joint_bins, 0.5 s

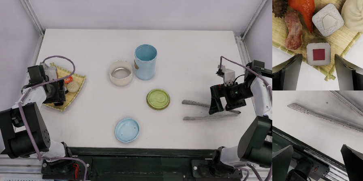R joints -17 80 63 -70 -26 -36, 215 -314 130, 17 40 -90, 36 -88 -32, 87. L joints 19 84 44 -20 6 10, 295 395 50, 51 7 -86, 14 -99 0, 58. Camera -175 13 945, 50 2 -87, 2 -100 0

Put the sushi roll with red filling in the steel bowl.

128 128 128 128 128 128 255 128 128 127 130 128 128 169
